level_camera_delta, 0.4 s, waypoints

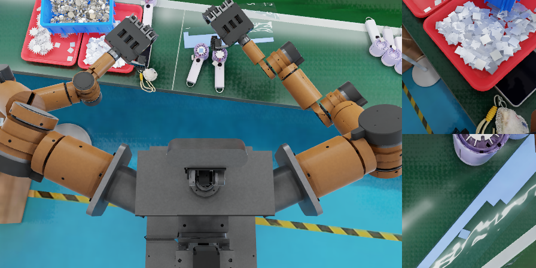R 69 1263 757, -16 96 22, 4 23 -97, 62, tips -95 -72 150, -111 -134 153, -87 -153 152, -37 -90 43, -19 -109 35. L -221 1243 649, -8 99 7, 8 -7 99, 63, tips -95 71 152, -112 136 153, -88 155 151, -37 90 42, -19 109 35. Camera 1358, 1 97 23, 100 -1 0

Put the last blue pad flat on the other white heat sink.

R559532544492495508499t500500500i500500500m499499500r500500499l500500500 L500500500500500500499t501501499i500500500m500500500r500500500l500500500
